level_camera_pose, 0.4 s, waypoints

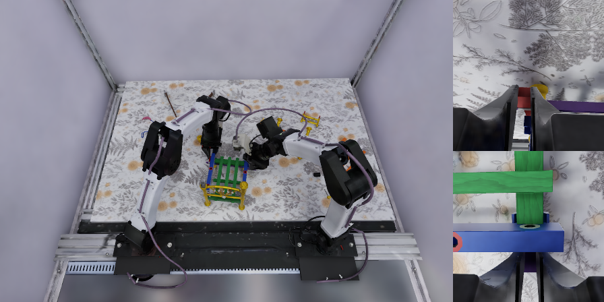R 80 913 470, -60 80 6, 15 4 99, 11. L -78 921 525, -2 100 -5, 99 2 -12, 12. Camera 949, -2 86 51, 100 2 0
R520728368440580506515504599011 L481730381498600495599502488012

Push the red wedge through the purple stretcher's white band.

R520728367441580506515504599000 L481730383498600495599502488028
